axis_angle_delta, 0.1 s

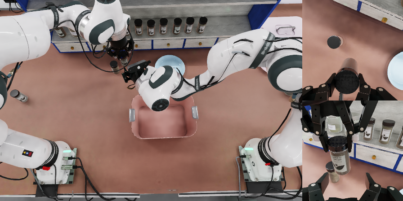R 421 126 185, 78 39 -49, 44 -90 -2, 72. L 461 168 224, 2 -1 -100, 39 -92 2, 45. Camera -88 27 1045, 35 0 -94, -1 -100 -1

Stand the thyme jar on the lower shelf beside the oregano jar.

right position: -0.9 0.6 0.4; rotation: -0.95 0.00 -0.32 1.6; gripper: 7.2
left position: 1.1 -0.6 0.4; rotation: 0.27 0.27 0.92 3.7; gripper: 0.5
